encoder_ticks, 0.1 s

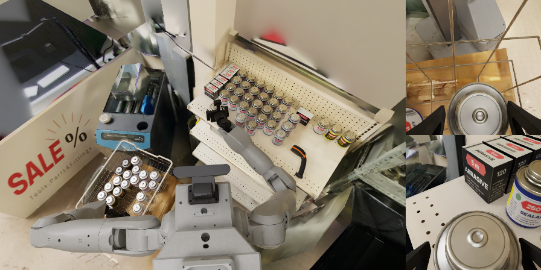R joints -33 -32 41 100 -60 -34 -35, 731 -103 56, 89 18 -41, 20 -98 -1, 89. L joints 24 81 -90 -85 -12 -46 32, 142 485 -318, -37 -53 -76, -82 58 0, 62. Camera -104 -5 1197, 50 -1 -87, -6 -100 -2
1672,1682,2515,3190,1368,1657,1645,89,2317,2972,1027,1082,1916,1520,2410,62

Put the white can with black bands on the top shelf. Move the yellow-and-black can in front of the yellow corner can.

1672,1683,2515,3189,1369,1657,1645,89,2312,2973,1031,1080,1915,1521,2412,62
